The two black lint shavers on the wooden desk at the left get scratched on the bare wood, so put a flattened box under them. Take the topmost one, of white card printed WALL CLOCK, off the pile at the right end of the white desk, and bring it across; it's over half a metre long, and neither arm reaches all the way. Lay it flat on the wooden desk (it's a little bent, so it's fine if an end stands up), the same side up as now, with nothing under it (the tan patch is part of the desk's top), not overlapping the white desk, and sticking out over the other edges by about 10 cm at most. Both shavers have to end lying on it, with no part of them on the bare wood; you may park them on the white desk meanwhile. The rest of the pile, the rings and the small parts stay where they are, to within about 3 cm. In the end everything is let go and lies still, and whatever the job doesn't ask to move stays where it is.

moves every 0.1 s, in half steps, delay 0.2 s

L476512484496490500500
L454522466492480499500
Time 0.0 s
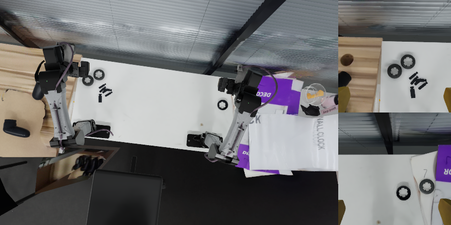C583 R599768311506588547599500488094 L422767329504588548600501491094

L437532452490472499500
L456518458494480501500
L455518456494482501500
L449522453494478501500
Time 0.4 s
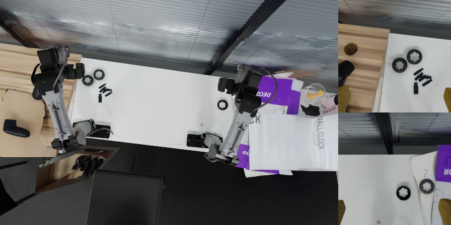C583 R599768311506588547599500488094 L415771325499590544600500501094

L438532446490474499500
L460522460494484499500
L460522458494484499500
L453524454492482499500
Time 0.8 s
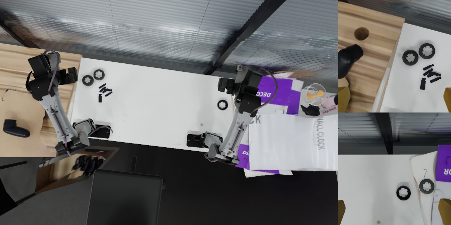C583 R599768311506588547599500488094 L406775319493592540599500516094

L442530445492476497500
L464522461494486497500
L464522461494486497500
L457524456494484497500
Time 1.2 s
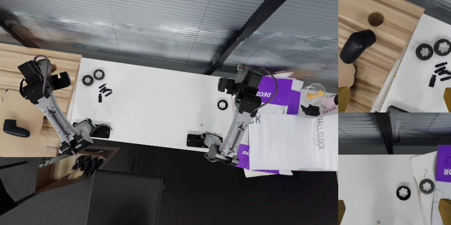C583 R599768311506588547599500488094 L397780312489594534596501529094

L447532447491476495500
L466522463496486496500
L464522465496486496500
L454526460495482494500
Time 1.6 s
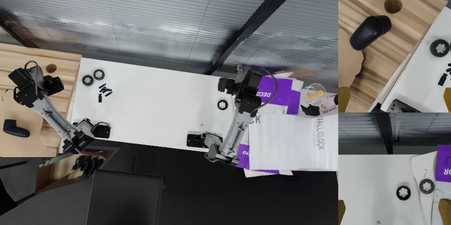C583 R599768311506588547599500488094 L389784304487595528591501541094

L441534454493476493500
L459528470495486494500
L461528470495486494500
L454528460495482494500
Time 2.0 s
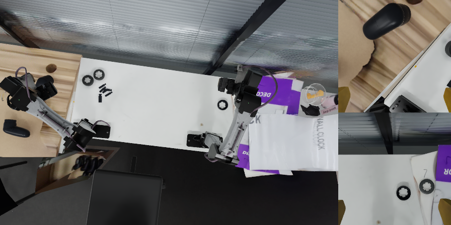C583 R599768311506588547599500488094 L381788297486597522585501553094

L443536451493476493500
L460530466493484495500
L460528464493484495500
L453528456493480495500
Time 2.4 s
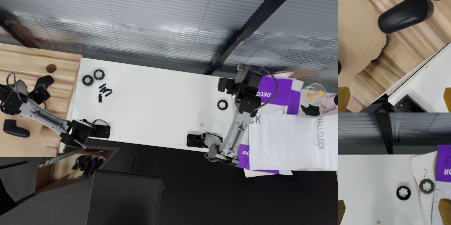C583 R599768311506588547599500488094 L373792291486598517578500563094

L440536446493474493500
L456526462493484495500
L456524462495484494500
L448522457496480496500
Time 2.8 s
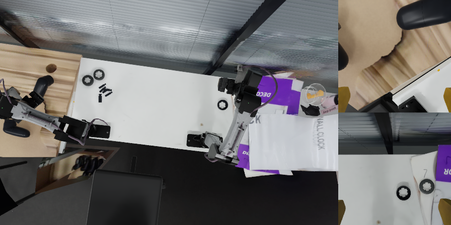C583 R599768311506588547599500488094 L365798283489599511568499573094

L435526448493474495500
L448514463496482498500
L448512463496480500500
L440512458496476500500
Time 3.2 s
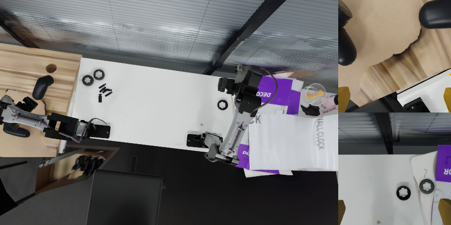C583 R599768311506588547599500488094 L359803277494600507561498579094

L428520447494470499500
L448516459496478498500
L448516459496476498500
L441514456496474498500
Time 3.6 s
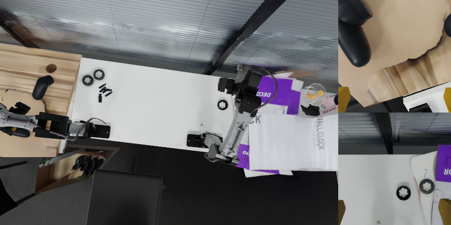C583 R599768311506588547599500488094 L351807270496600504551498586094

L433520450496470496500
L450520459496476496500
L463522468498482498500
L469520475498486500500
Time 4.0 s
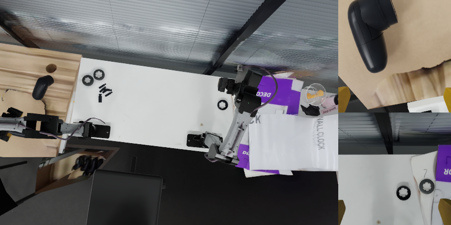C583 R599768311506588547599500488094 L342811263500600502541499591094

L470522479498486502500
L472520481498488500500
L476516482498490500500
L478514484498490502500
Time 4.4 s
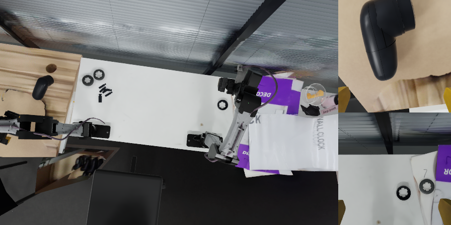C583 R599768311506588547599500488094 L339816260502600501535499594094

L479510486498490504500
L481510486500492502500
L482514484500492500500
L483514486500492500500
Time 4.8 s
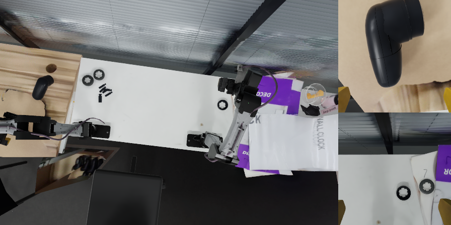C583 R599768311506588547599500488094 L337818259502600500532499595094

L483506490498494502500
L485498491498494504500
L485496491498494504500
L485496491498496504500
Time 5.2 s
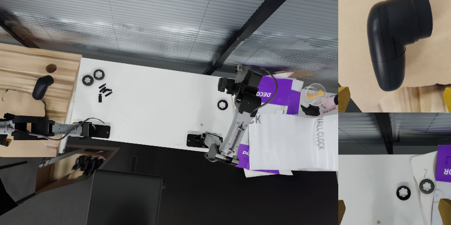C583 R599768311506588547599500488094 L337821258504600500530498595094

L485496493500496504500
L489498493
L495500494
hold
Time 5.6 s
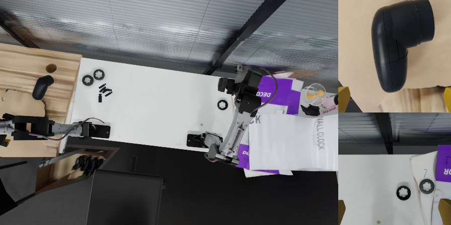C583 R599768311506588547599500488094 L335820258502600500529499596094

hold
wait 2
L498530498
L498554496500502500500
L510558497
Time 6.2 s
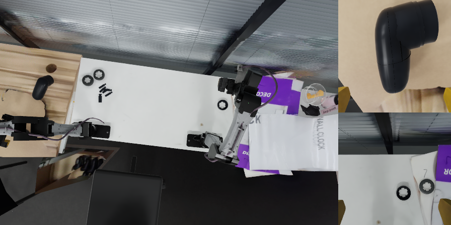C583 R599768311506588547599500488094 L334820257501600500528500596094

L524562496499504488500
L520556496499504492500
L518552496499504492500
L522548498499504492500
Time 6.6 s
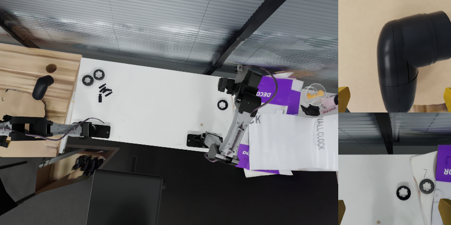C583 R599768311506588547599500488094 L332828256498600500528501596094

L522540500499506492500
L522534500501506492500
L520532500501506492500
L520532500499504492500
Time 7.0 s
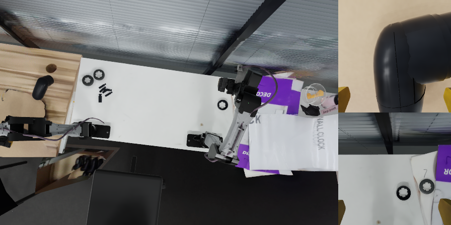C583 R599768311506588547599500488094 L332833256498600500528501596094

L522532500499504492500
L522532500499504492500
L522526502501504492500
L522520502501504492500
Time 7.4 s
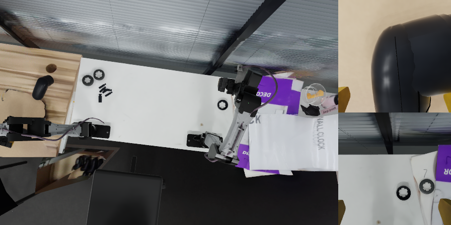C583 R599768311506588547599500488094 L332836256498600500529501596094

L522516500499504492500
L520514500499504494500
L520514500499504494500
L516510500
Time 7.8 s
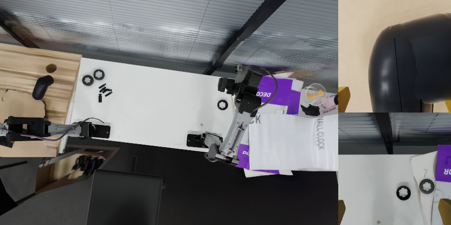C583 R599768311506588547599500488094 L332837256499600500529500596094

L508504501
hold
hold
hold
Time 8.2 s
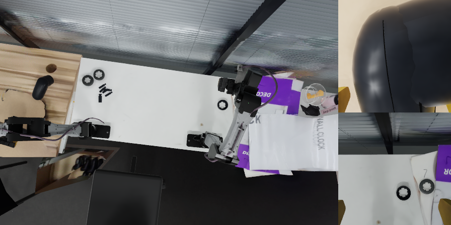C583 R599768311506588547599500488094 L334839256502600500530499595094

L500498500500500500460
L500498500500500500460
L500498500500500500460
L500498500500500500460
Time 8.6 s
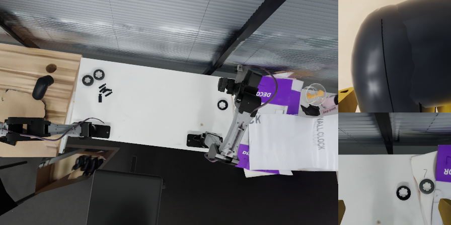C583 R599768311506588547599500488094 L335839256502600500530499595065

L498498500500500500460
L498498500500500500460
L498498500500500500460
R522502482504506500500 L502468504
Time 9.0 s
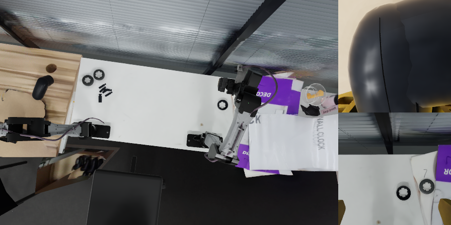C583 R599768311506588547599500488094 L335839256502600500530499595050

R545504463510514501500 L507438507
R559502448516518500500 L501410510
R536492458516508500500 L483412510499500514490
R532490459518504500500 L479400512500500520490
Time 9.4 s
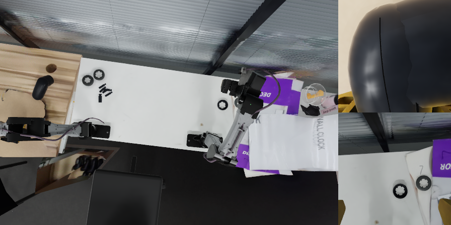C583 R607771306511587547597500478094 L339836256510600500530497595050

R540496460518506502500 L489392515502500516490
R549500451520510502500 L496384520501500514490
R529494467516502500500 L488404519500500516490
R527492467518500498500 L503418534502508516490
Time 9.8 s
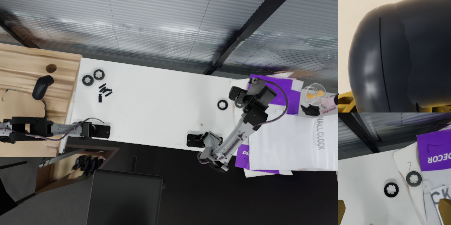C583 R615771299515584551595502469094 L339826256509600500530498595050

R537494464520504498500 L525428546501516514490
R550496453522508500500 L542426556501522512490
R529494471518500498500 L534440543501518510490
R530492475520498498495 L545462544501520506490
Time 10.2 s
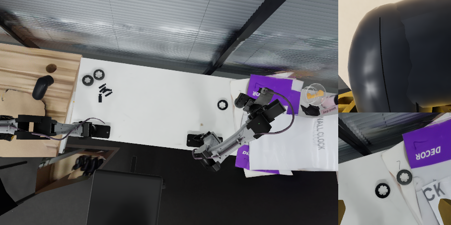C583 R624772291520581555591505459094 L341816260505600499535499594050

R537492470522502498495 L553482549500526504490
R552494459522508498500 L568488560502532504490
R534496477518502496500 L549482547503524506490
R536498478518500498500 L545480546503524508490
